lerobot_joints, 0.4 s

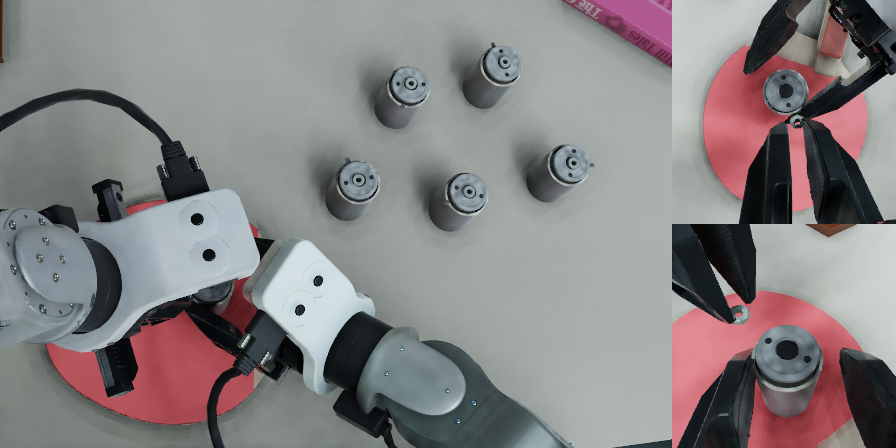R joints -24 -55 38 -19 47 16 10, 285 -41 46, 54 74 -40, 81 -59 -1, 45. L joints -87 41 -61 -9 -79 70 -7, 267 -19 90, 12 -47 -87, -97 -26 0, 7. Camera 147 -3 733, 24 -17 -96, -6 -98 16
{"right_j1.pos": -23.8, "right_j2.pos": -54.6, "right_j3.pos": 37.9, "right_j4.pos": -19.1, "right_j5.pos": 47.2, "right_j6.pos": 16.5, "right_j7.pos": 10.2, "right_grip.pos": 55, "left_j1.pos": -87.2, "left_j2.pos": 40.9, "left_j3.pos": -61.2, "left_j4.pos": -9.1, "left_j5.pos": -79.1, "left_j6.pos": 69.9, "left_j7.pos": -6.7, "left_grip.pos": 9}

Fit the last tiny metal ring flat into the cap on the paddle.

{"right_j1.pos": -23.8, "right_j2.pos": -54.6, "right_j3.pos": 37.9, "right_j4.pos": -19.1, "right_j5.pos": 47.2, "right_j6.pos": 16.5, "right_j7.pos": 10.2, "right_grip.pos": 56, "left_j1.pos": -87.5, "left_j2.pos": 38.0, "left_j3.pos": -61.7, "left_j4.pos": -6.7, "left_j5.pos": -77.8, "left_j6.pos": 68.8, "left_j7.pos": -7.2, "left_grip.pos": 3}
